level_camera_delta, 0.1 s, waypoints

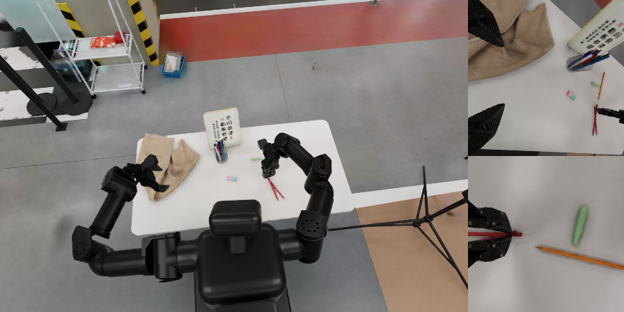R 160 1415 637, 2 100 -4, 94 0 33, 7. L -364 1269 566, 50 82 28, 47 0 -88, 95. Camera 1437, -2 88 48, 100 2 0

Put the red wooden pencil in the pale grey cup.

R498472500501500500493 L501500500500500500500
